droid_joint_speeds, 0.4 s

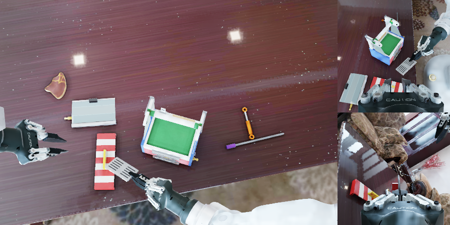R joints -14 49 -75 108 -4 -18 36, 407 96 143, 68 71 -15, 47 -27 84, 4. L joints -63 -25 99 -91 -53 14 66, 467 232 301, 3 -57 -82, -100 -7 1, 24. Camera 183 38 1148, 35 -7 -93, -19 -98 0

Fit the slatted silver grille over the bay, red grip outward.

[-0.31, -0.29, 0.13, 0.26, 0.24, 0.37, 0.43, 1.00, 0.00, 0.00, 0.00, 0.00, 0.00, 0.00, 0.00, 0.76]
